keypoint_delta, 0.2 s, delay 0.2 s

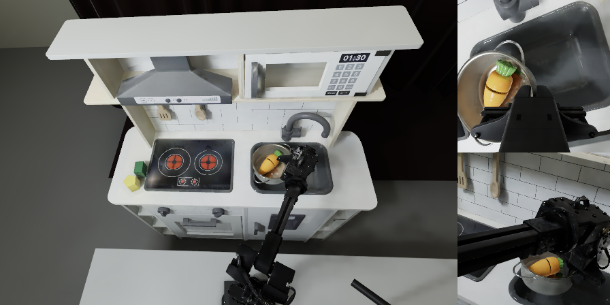R 137 652 330, -2 93 38, 92 16 -35, 7. Camera 775, -6 86 50, 100 7 0

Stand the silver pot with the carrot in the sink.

R536544502516502499501500500
